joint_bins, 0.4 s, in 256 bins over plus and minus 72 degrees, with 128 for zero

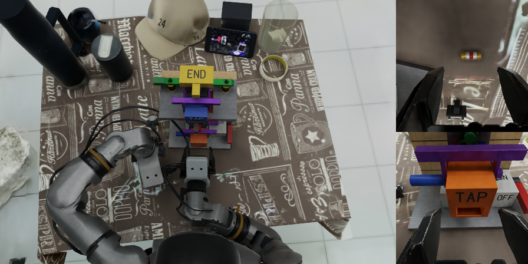R joints -20 -2 56 -21 37 30 -79, 278 17 75, 92 -3 -39, -3 -100 0, 57. L joints -78 64 -78 0 8 -33 -79, 263 144 57, -1 -1 -100, -26 97 0, 51. Camera 103 1 873, 27 2 -96, 1 -100 -2

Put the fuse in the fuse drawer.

128 128 128 128 128 128 128 177 128 128 128 127 128 128 128 160
